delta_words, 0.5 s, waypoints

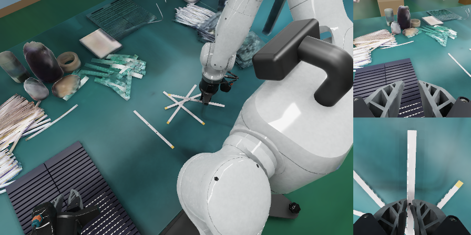R 109 752 531, -8 100 1, -20 0 -98, 9. L -258 543 107, -32 58 74, 92 0 40, 19. Camera 798, 0 86 51, 100 0 0

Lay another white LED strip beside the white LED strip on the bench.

R left 120 up 6 near 11 tipaway 3 ccw 32 tipleft 15 close 9 L right 0 close 1
